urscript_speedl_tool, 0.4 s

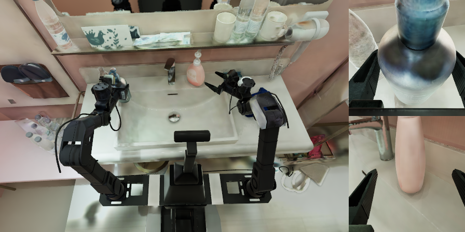R 185 723 652, -78 1 62, 62 0 78, 88. L -274 692 584, 9 34 94, 99 0 -10, 73. Camera 879, -1 86 51, 100 1 0

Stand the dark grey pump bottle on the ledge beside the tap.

speedl(in_tool([0.000, 0.000, 0.000, 0.00, 0.00, 0.00]), a=5) # right
rq_move(33) # right
speedl(in_tool([0.037, 0.203, 0.126, -0.73, 0.07, 0.30]), a=5) # left
rq_move(174) # left
